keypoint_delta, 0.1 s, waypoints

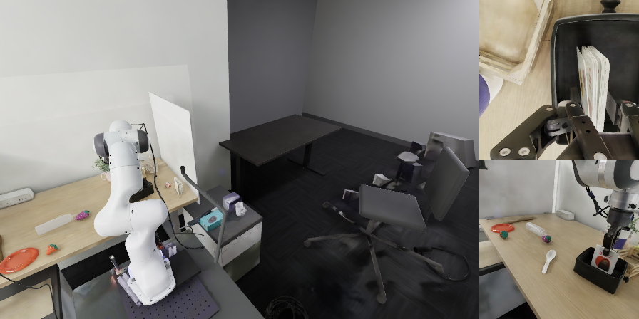R -720 859 1261, 0 100 1, 76 1 -66, 32. Camera 958, 0 48 88, 100 0 0

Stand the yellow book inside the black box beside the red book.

R507431496492498510485502491
